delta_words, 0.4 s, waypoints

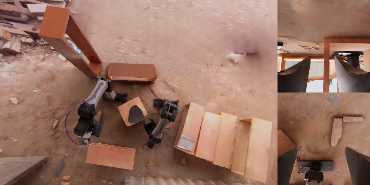R -297 1038 11, -7 89 -46, -99 0 14, 87. L 71 1292 68, -22 86 47, -89 2 -46, 44. Camera 1340, 0 97 23, 100 0 0

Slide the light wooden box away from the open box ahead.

R right 0 L left 17 up 5 away 27 tipnear 1 open 1
